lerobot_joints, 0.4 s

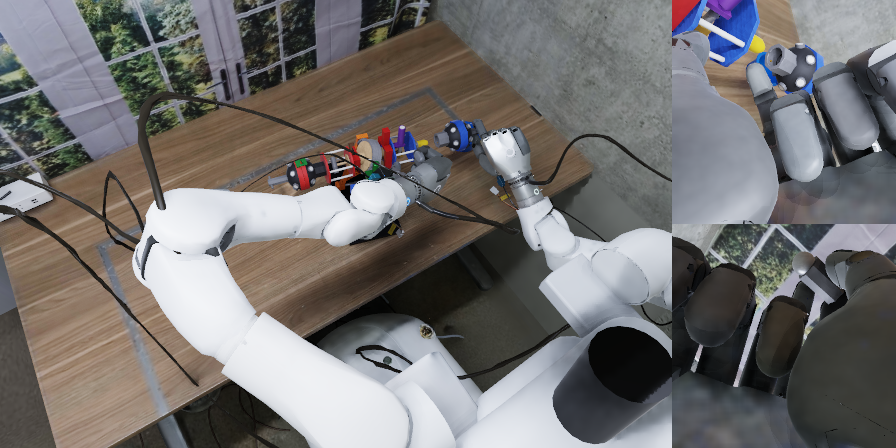R joints -97 -56 -7 -118 -52 -46 -49, 450 -404 194, 86 -35 -37, -34 16 -93, 14, tips -54 -142 233, -54 -165 234, -24 -130 145, -1 -129 144, 15 -131 138. L joints -52 25 129 -125 86 9 -13, 435 -183 249, 90 -28 -35, -29 -96 3, 32, tips -56 148 222, -56 189 221, -26 152 124, -7 162 127, 13 158 114. Camera -15 290 1093, 42 -27 -87, -54 -84 0
{"right_j1.pos": -97.3, "right_j2.pos": -55.7, "right_j3.pos": -7.0, "right_j4.pos": -117.7, "right_j5.pos": -52.1, "right_j6.pos": -45.8, "right_j7.pos": -48.7, "right_grip.pos": 15, "right_thumb_x.pos": -54.1, "right_thumb_y.pos": -142.2, "right_thumb_z.pos": 232.5, "right_index_x.pos": -53.6, "right_index_y.pos": -165.1, "right_index_z.pos": 233.7, "right_middle_x.pos": -24.3, "right_middle_y.pos": -130.2, "right_middle_z.pos": 144.8, "right_ring_x.pos": -1.3, "right_ring_y.pos": -129.1, "right_ring_z.pos": 144.2, "right_little_x.pos": 15.1, "right_little_y.pos": -131.5, "right_little_z.pos": 138.4, "left_j1.pos": -52.2, "left_j2.pos": 24.7, "left_j3.pos": 128.8, "left_j4.pos": -125.4, "left_j5.pos": 86.5, "left_j6.pos": 8.8, "left_j7.pos": -13.0, "left_grip.pos": 34, "left_thumb_x.pos": -56.1, "left_thumb_y.pos": 148.0, "left_thumb_z.pos": 221.7, "left_index_x.pos": -56.5, "left_index_y.pos": 188.8, "left_index_z.pos": 221.4, "left_middle_x.pos": -25.7, "left_middle_y.pos": 152.1, "left_middle_z.pos": 124.4, "left_ring_x.pos": -7.4, "left_ring_y.pos": 162.0, "left_ring_z.pos": 127.1, "left_little_x.pos": 13.5, "left_little_y.pos": 157.7, "left_little_z.pos": 113.7}

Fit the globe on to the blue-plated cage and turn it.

{"right_j1.pos": -96.3, "right_j2.pos": -54.3, "right_j3.pos": -7.7, "right_j4.pos": -118.2, "right_j5.pos": -54.7, "right_j6.pos": -45.9, "right_j7.pos": -47.0, "right_grip.pos": 0, "right_thumb_x.pos": -54.1, "right_thumb_y.pos": -142.2, "right_thumb_z.pos": 232.5, "right_index_x.pos": -53.5, "right_index_y.pos": -164.8, "right_index_z.pos": 233.6, "right_middle_x.pos": -24.3, "right_middle_y.pos": -130.2, "right_middle_z.pos": 144.8, "right_ring_x.pos": -1.3, "right_ring_y.pos": -129.1, "right_ring_z.pos": 144.4, "right_little_x.pos": 15.1, "right_little_y.pos": -131.5, "right_little_z.pos": 138.4, "left_j1.pos": -52.2, "left_j2.pos": 24.7, "left_j3.pos": 128.8, "left_j4.pos": -125.4, "left_j5.pos": 86.5, "left_j6.pos": 8.8, "left_j7.pos": -13.0, "left_grip.pos": 36, "left_thumb_x.pos": -56.0, "left_thumb_y.pos": 148.2, "left_thumb_z.pos": 221.6, "left_index_x.pos": -56.2, "left_index_y.pos": 188.1, "left_index_z.pos": 221.3, "left_middle_x.pos": -25.7, "left_middle_y.pos": 152.1, "left_middle_z.pos": 124.4, "left_ring_x.pos": -7.4, "left_ring_y.pos": 162.0, "left_ring_z.pos": 127.1, "left_little_x.pos": 13.5, "left_little_y.pos": 157.7, "left_little_z.pos": 113.7}
